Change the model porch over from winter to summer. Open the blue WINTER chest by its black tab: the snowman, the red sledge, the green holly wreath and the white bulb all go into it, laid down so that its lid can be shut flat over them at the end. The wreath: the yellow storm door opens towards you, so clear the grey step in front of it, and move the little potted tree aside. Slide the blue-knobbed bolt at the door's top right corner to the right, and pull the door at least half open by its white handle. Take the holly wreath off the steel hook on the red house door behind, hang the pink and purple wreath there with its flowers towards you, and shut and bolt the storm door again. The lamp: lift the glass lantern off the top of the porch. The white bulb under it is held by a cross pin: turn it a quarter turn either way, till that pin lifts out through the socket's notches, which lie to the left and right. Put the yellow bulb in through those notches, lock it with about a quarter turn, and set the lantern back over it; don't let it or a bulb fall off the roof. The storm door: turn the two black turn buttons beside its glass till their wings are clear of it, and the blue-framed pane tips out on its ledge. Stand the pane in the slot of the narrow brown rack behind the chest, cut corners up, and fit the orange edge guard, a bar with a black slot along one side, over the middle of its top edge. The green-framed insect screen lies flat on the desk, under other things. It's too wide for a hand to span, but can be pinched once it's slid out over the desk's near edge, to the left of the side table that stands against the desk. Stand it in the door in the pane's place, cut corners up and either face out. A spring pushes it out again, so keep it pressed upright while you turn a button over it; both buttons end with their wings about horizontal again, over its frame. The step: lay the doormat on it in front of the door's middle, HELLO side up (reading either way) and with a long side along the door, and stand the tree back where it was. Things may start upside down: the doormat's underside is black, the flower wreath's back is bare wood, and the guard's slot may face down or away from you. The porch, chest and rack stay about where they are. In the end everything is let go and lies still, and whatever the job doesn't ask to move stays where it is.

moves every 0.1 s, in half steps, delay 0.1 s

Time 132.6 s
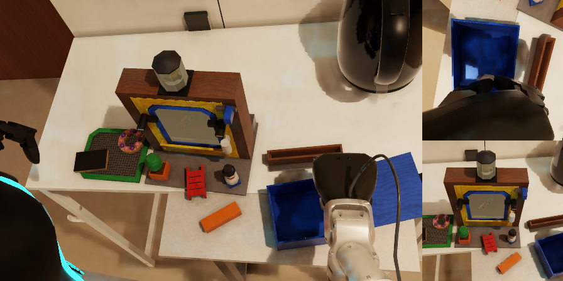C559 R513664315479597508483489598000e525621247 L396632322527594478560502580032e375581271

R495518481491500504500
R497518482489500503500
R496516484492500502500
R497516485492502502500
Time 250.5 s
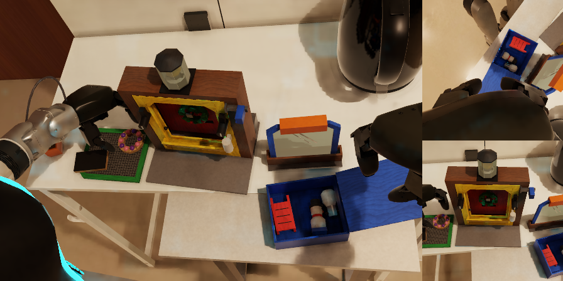C559 R528629304471594482448500586030e530587248 L424663353527594478559502581063e394614301

R505500496
R504500498
R504500498
R504500498
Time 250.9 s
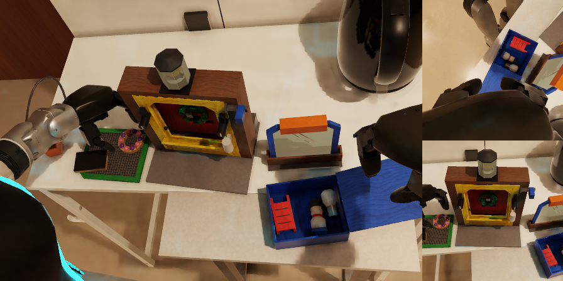C559 R528629304471594482449501586030e530587248 L424663353527594478559502581063e394614301

R504500498
R504500498
hold
hold
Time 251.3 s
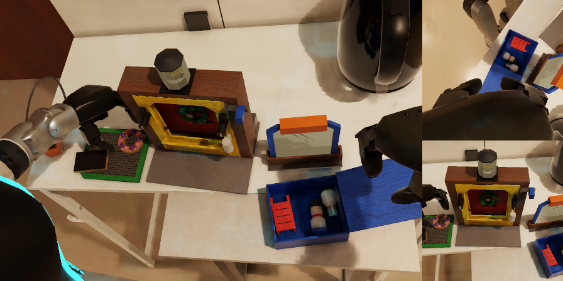C559 R528629304470594482450501586030e530587248 L424663353527594478559502581063e394614302

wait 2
L504512498
L505520496
L505524496
L501522494
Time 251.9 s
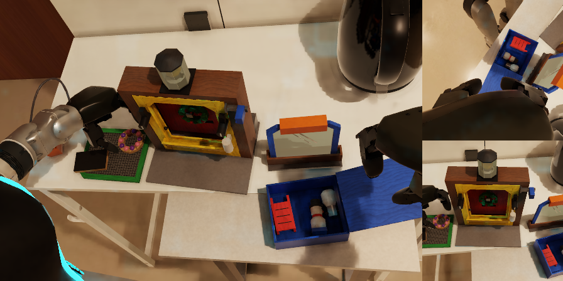C559 R528629304470594482450501586030e530586248 L425665353527594478560502580063e395615302

L499522495
L499520495
L500520493
L500520493
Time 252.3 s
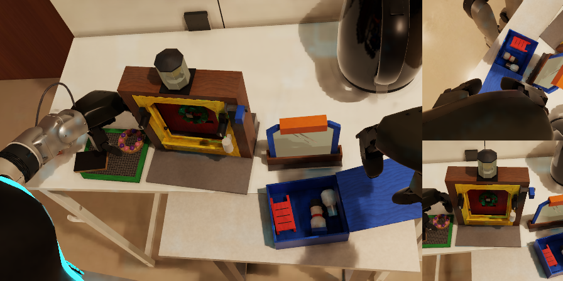C559 R528629304470594482450501586030e530586248 L426668353527594478559502581063e396617302

L500518493
L499514495
L496510495
L496506495500500500460
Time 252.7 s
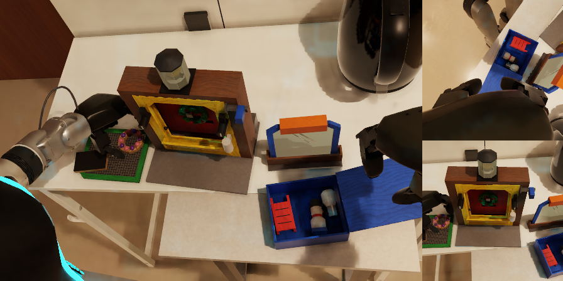C559 R528629304470594482450501586030e530586248 L426669352527594478559502581063e397618302

L496506495500500500460
L497506494500502500460
L496506495499500502460
L496504495499500502460
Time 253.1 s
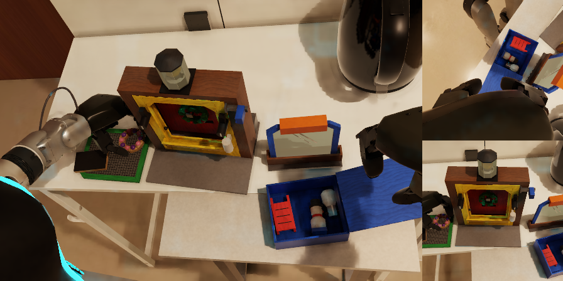C559 R528629304470594482450501586030e530586248 L426669352528594479560501580047e397618302

L495504497497500501460
L497504498
L497504498
L499504497
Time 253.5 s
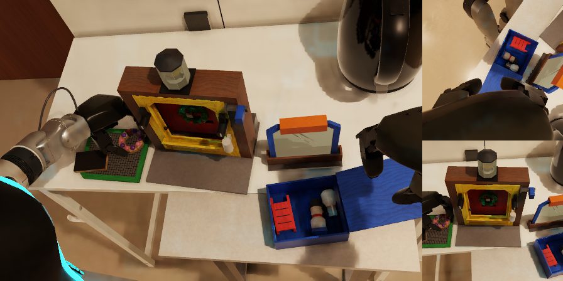C559 R528629304470594482450501586030e530586248 L426669352528594478560501580047e397617301

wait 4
L499484497
L499466497
L493446473498498499490
L488430452500496493490
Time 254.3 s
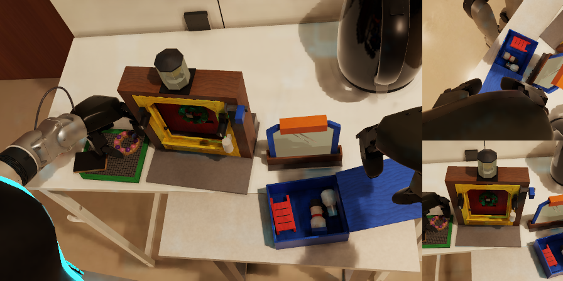C559 R528629304470594482450501586030e530586248 L423667349524594475559506580047e391614299

L498420427499498490490
L519414414498504487490
L540426422500510488490
L556442431503514488490
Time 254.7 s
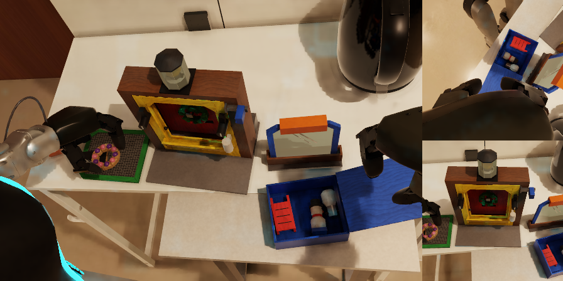C559 R528629304470594482450501586030e530586248 L420656335525592471558509581047e380606291

L559456442504514489490
L559470449507512492490
L567482456508512493490
L568490458508514493490
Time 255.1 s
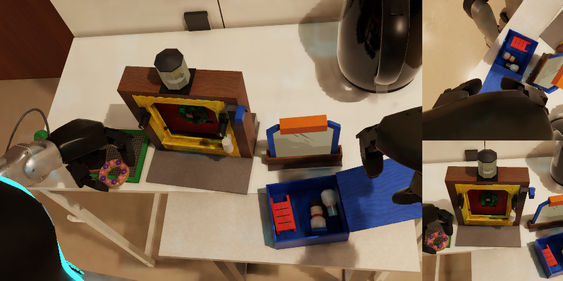C559 R528629304470594482450501586030e530586248 L430652324527591468564507576047e378604289

L569498461509514496490
L572502467512514495490
L571506469511514497490
L568510474513512498490
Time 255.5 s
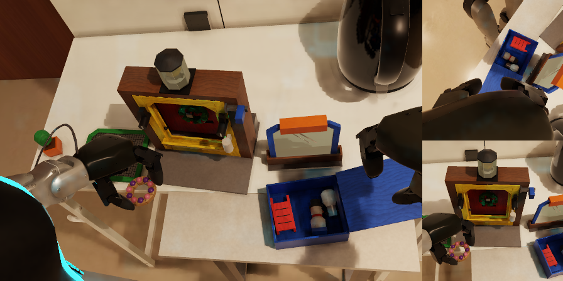C559 R528629304470594482450501586030e530586248 L443654316526590466571506571047e383610293

L570514475513512498490
L568516479513512498490
L567518483514512499490
L568522486513514501490
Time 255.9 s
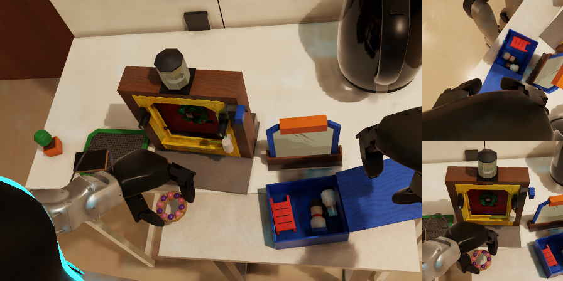C559 R528629304470594482450501586030e530586248 L455659310524591466576504565047e391618297

L561520491513512501490
L556520495512510500490e552532509
L552516498512510500490
L548512500510508499490
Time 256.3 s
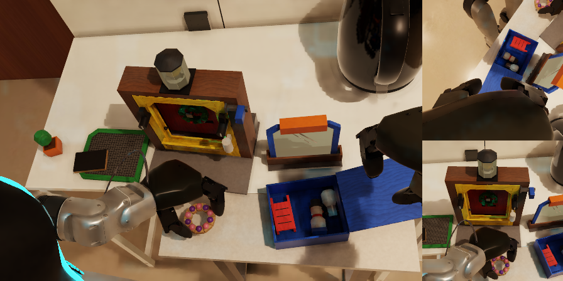C559 R528629304470594482450501586030e530586248 L466664306520592467581504559047e401623300

L529504503507506500490
L522504506508504498490
L523504504509506496490
L526506503507506495490
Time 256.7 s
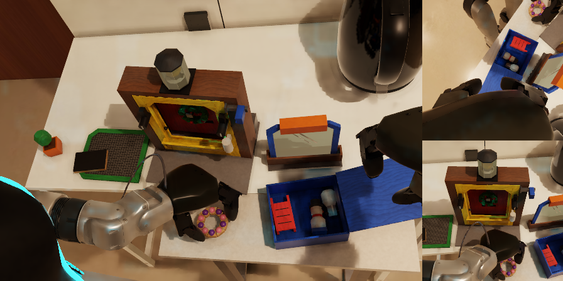C559 R528629304470594482450501586030e530586248 L469668306516593467582506557047e405625300

L523502504508506493490
L518500506508504493490
L515502506507504492490
L514502504507502492490
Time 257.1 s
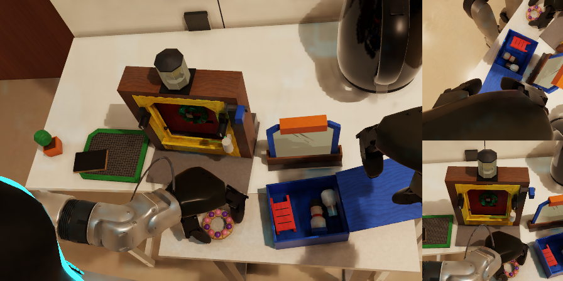C559 R528629304470594482450501586030e530586248 L470670306515594468582506556047e407627300

L512504503506502494490
L512500503506502494490
L509498501503502495490
L504498500
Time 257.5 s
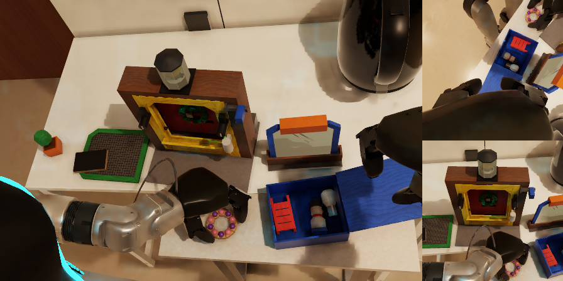C559 R528629304470594482450501586030e530586248 L471671306517594470583503556046e408627299

L504498500502502497526
L505498499502502497526
L505498499502502497521
L507492500502502497512
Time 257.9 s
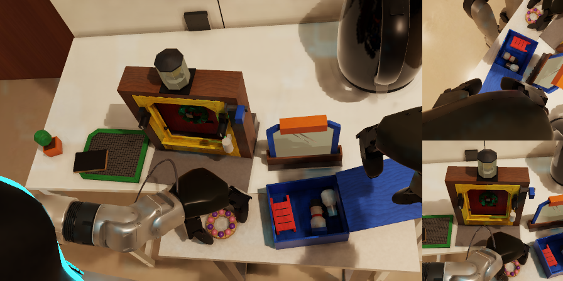C559 R528629304470594482450501586030e530586248 L471672306517594469583504556054e408627299

L505494499502502497510
L505494499502502497508
L507494500502502497507
L507494500502502497507
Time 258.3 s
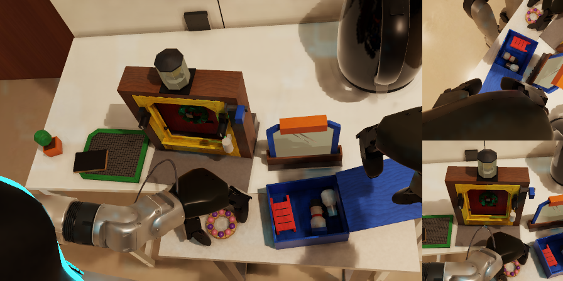C559 R528629304470594482450501586030e530586248 L471672306517594469583504556058e408627299

L507494500502502497507
L504494500502502497506
L504494500502502497506
L507494500502502497506
L507494500502502497506
L504494500502502497506
L504494500502500497506
L504494500502500497506
L503496502503500499505
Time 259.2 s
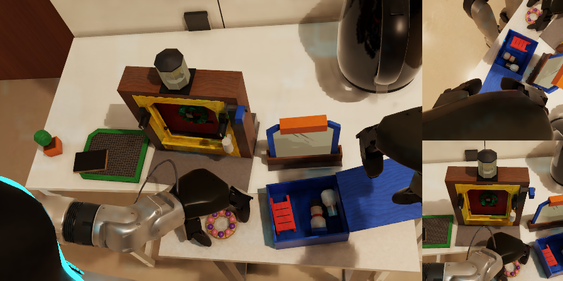C559 R528629304470594482450501586030e530586248 L472671306517594470583503555060e408628299

L502496504503500499505
L501498503500500500505
hold
hold
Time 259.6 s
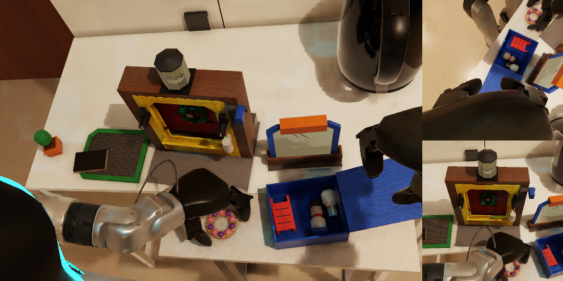C559 R528629304470594482450501586030e530586248 L472671306518594470583502555060e408627299

hold
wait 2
L495476509
L489452515502500501500
L493442524512504503494
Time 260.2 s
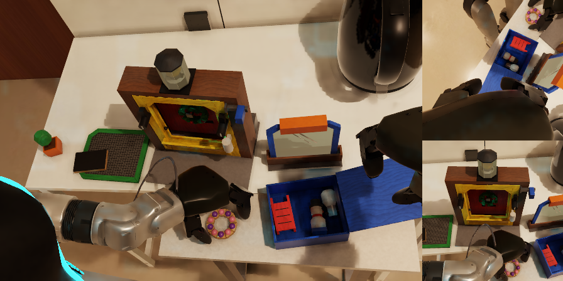C559 R528629304470594482450501586030e530586248 L471667308517594471584502555061e408625301

L497446526522510506494
L501458531532514509494
L500466532538516510495
L501474531539516509493
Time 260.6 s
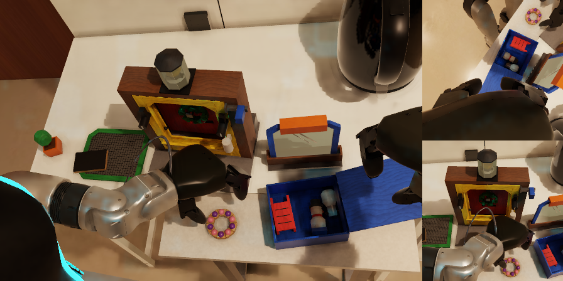C559 R528629304470594482450501586030e530586248 L472658313512598486588496548058e408619305

L499476530539516509494
L499478530542516508493
L500480528542516508494
L498484527543514506493
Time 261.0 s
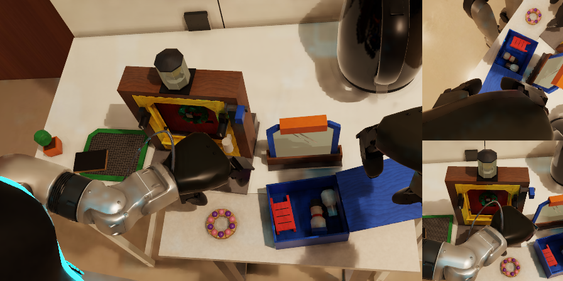C559 R528629304470594482450501586030e530586248 L473654317507599508593491536051e410614308

L501484526543514506495
L502484524544514504493
L502486524544516504495
L499488525545514505493
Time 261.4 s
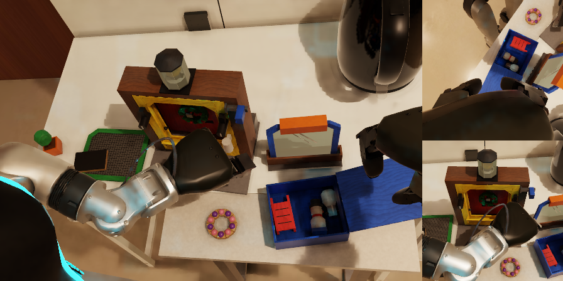C559 R528629304470594482450501586030e530586248 L473652320506595531596486524044e413610310

L499490525545514505495
L500490523545514505493
L499490525545514505495
L500492523545514505494
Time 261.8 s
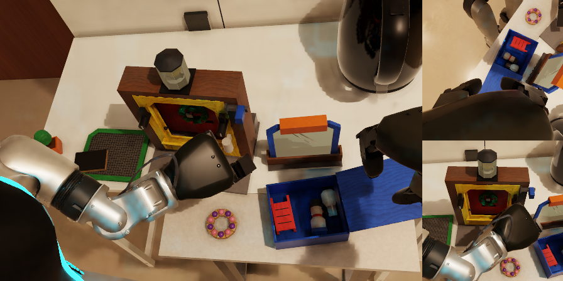C559 R528629304470594482450501586030e530586248 L474650323507583556599486509037e415609311

L499494522544512507500e510506499
L498494520544512507500e510508499
L500494521547514506500
L500498516546514508500
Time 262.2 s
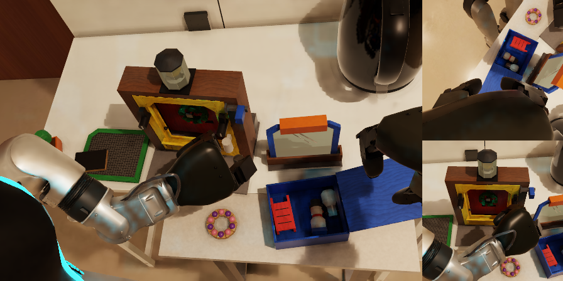C559 R528629304470594482450501586030e530586248 L474650325509569572599489498034e418609310

L499500518546514508500
L497502517546514508500
L497504517546514508500
L497508512545514510500e494528490
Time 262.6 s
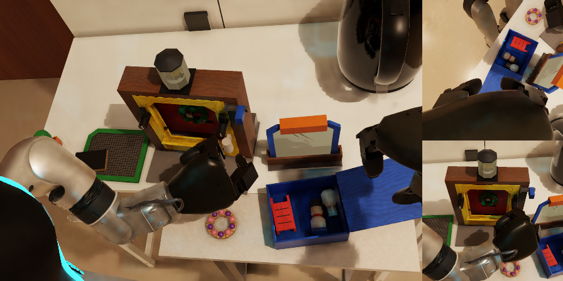C559 R528629304470594482450501586030e530586248 L475651327514549586599495487034e421612310

L497512510543514509500e486534488
L499506506531510506500
L502496508517504503500
L500498504506502501500
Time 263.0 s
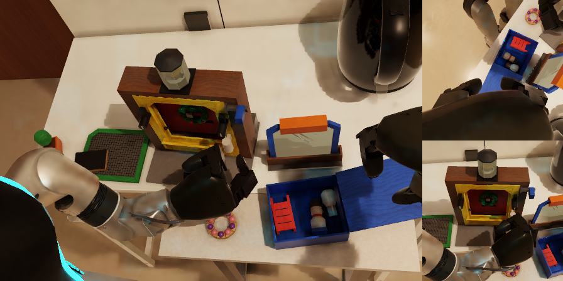C559 R528629304470594482450501586030e530586248 L474653328518533593598502480034e420615308

L498502503
L498500503
L498500503
hold
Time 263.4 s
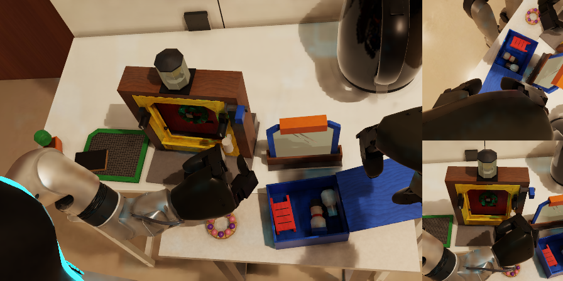C559 R528629304470594482450501586030e530586248 L475653328519533593598502480034e420615308

hold
hold
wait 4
L501504510
L502506517
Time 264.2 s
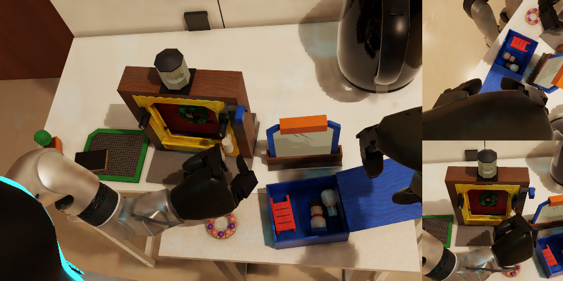C559 R528629304470594482450501586030e530586248 L475653328520532593598502478034e420615308

L502508524
L501504522
L501504519
L501504519
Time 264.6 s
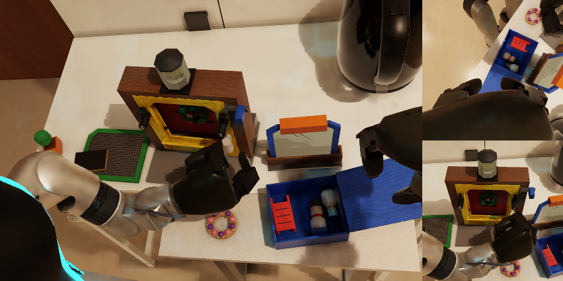C559 R528629304470594482450501586030e530586248 L475654330520532593598502478034e420616308

L500506521
L501506519
L501504514
L501500510
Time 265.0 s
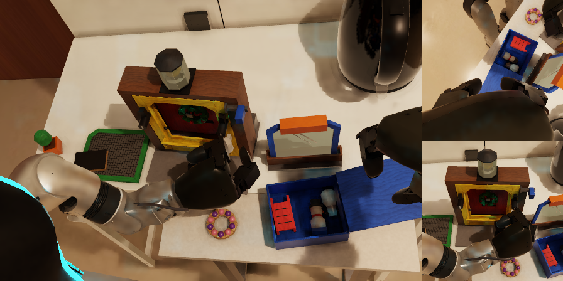C559 R528629304470594482450501586030e530586248 L476655333520532593598502479034e420617307

L500500504497496501495
L500500504497496501495
L500500504500498500493e494504499
L500498504500498500493e494504499
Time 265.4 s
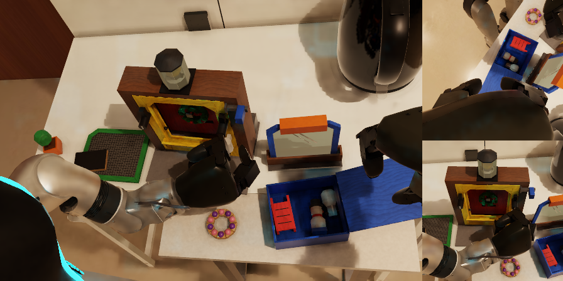C559 R528629304470594482450501586030e530586248 L475655333518533593598503480030e420617307

L502498501500500500493
L502498501500500500493
L499498502500500500493
L499498502500500500493
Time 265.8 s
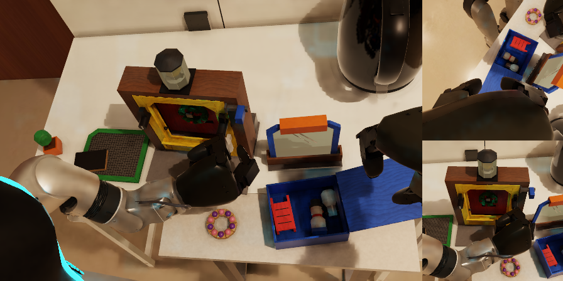C559 R528629304470594482450501586030e530586248 L475655334518532593598503480021e419618307

L500498500500500500493
L503498499500500500493
L501500498500500500494
L502500497500502500495
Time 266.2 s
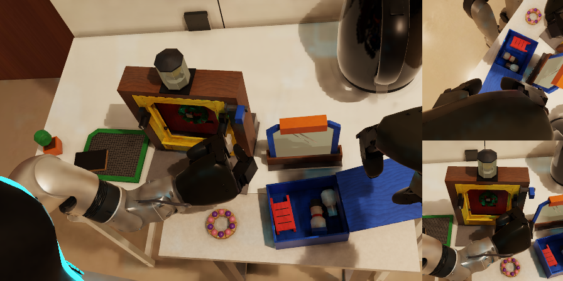C559 R528629304470594482450501586030e530586248 L475655334516532593598503482014e419617307

L504500498501502498495
L504500498501502498495
L504500498501502498495
L501500498500500500495
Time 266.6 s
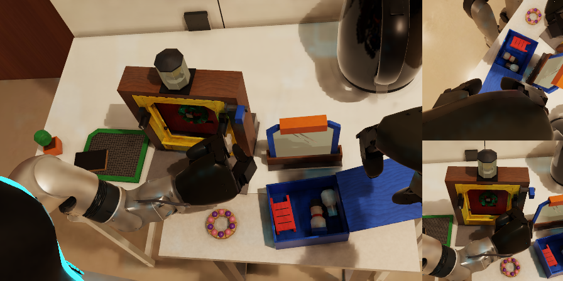C559 R528629304470594482450501586030e530586248 L475655334517532593598503481014e419618307

L501500498500500500507
hold
hold
hold
